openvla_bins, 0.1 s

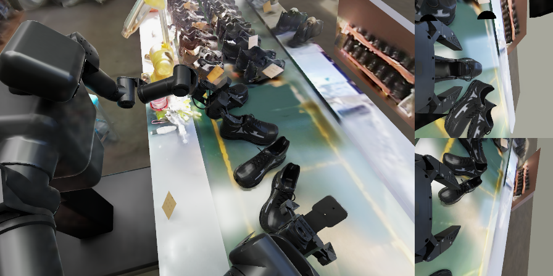R 296 247 597, 58 15 80, 51 71 -49, 107. L 173 -103 999, 81 43 39, -15 81 -57, 108. Camera 864, 0 -57 -82

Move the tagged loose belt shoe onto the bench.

128 128 128 128 128 128 255 132 133 135 128 128 128 255
